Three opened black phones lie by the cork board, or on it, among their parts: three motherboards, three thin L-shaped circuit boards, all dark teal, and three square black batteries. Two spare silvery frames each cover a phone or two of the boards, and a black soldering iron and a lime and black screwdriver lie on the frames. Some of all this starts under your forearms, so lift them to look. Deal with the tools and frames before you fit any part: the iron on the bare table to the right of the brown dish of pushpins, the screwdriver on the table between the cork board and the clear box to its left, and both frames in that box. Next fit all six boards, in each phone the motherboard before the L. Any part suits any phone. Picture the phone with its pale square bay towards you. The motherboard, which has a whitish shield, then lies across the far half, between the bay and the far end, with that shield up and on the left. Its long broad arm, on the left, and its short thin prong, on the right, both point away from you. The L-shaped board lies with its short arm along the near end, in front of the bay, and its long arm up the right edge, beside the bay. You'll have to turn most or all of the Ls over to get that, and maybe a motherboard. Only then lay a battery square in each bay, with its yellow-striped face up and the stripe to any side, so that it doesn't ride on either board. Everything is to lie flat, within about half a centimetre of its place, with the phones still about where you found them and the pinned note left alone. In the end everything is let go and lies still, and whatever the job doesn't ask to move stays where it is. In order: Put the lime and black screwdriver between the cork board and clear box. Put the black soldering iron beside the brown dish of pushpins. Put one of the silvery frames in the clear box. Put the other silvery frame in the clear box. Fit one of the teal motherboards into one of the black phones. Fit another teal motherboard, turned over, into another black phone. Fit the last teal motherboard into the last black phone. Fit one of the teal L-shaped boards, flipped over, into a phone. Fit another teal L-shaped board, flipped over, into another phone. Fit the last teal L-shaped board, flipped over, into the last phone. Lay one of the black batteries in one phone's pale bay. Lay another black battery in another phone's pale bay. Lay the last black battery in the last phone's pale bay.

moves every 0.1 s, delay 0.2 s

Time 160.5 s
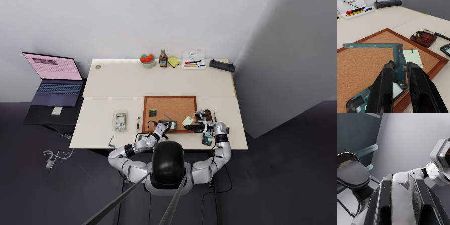C564 R517684317411457486454581536018e567702287 L499718336561528574577500436014e429706286

L507527510484484506500
L507526510484484506500
L507525510484484506500
L508525510484484506500
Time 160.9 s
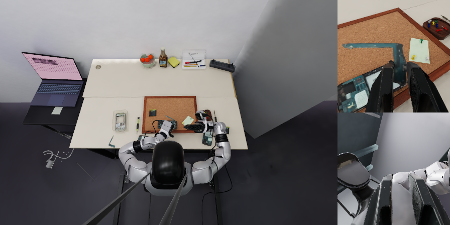C564 R517684317411457486455581536018e567702287 L503726340544546577588496453014e440711293

L508525510484484506500e538507511
L507523510485484506500
L506519509487485505500
L504514508491489504500
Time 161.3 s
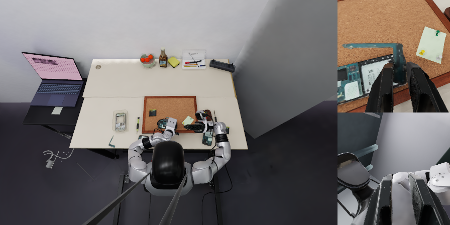C564 R517684317411457486455581536018e567702287 L506735343523564574596496474014e453713297

L505511506492491503500
L505508505493493502500
L507507503494494501500
L506507503495494501500
